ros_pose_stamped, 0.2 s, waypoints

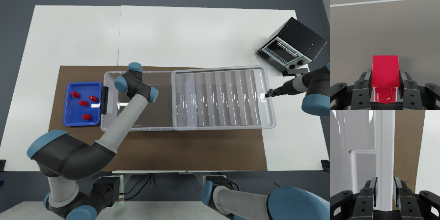R 633 -623 241, 0 -7 -100, 3 -100 7, 20. L 619 181 32, -57 7 -82, 11 99 0, 30. Camera 434 7 863, 17 -2 -99, 0 -100 2
right_pose: {position: {x: 0.6332, y: -0.6228, z: 0.2411}, orientation: {x: 0.999, y: 0.016, z: -0.001, w: 0.035}}
right_gripper: {position: 0.0195}
left_pose: {position: {x: 0.6195, y: 0.1809, z: 0.0319}, orientation: {x: -0.052, y: -0.952, z: -0.018, w: 0.301}}
left_gripper: {position: 0.0296}

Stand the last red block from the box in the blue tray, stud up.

right_pose: {position: {x: 0.6332, y: -0.6225, z: 0.2410}, orientation: {x: 0.999, y: 0.016, z: -0.001, w: 0.035}}
right_gripper: {position: 0.0003}
left_pose: {position: {x: 0.6194, y: 0.1809, z: 0.0436}, orientation: {x: -0.052, y: -0.952, z: -0.018, w: 0.301}}
left_gripper: {position: 0.0003}
